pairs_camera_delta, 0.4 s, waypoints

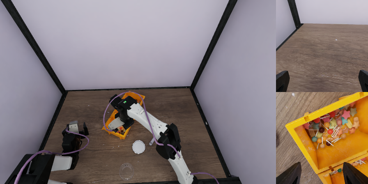R -88 197 807, -14 57 81, -69 -64 34, 52. L -394 217 838, -26 -55 79, 96 -15 22, 88. Camera 873, 1 -66 -75

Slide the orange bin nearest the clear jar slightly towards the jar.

R: position x=+16 y=+11 z=+6 rotation rx=-2.0 ry=-9.6 rz=-21.7 grip=-1 | L: position x=+0 y=+0 z=+0
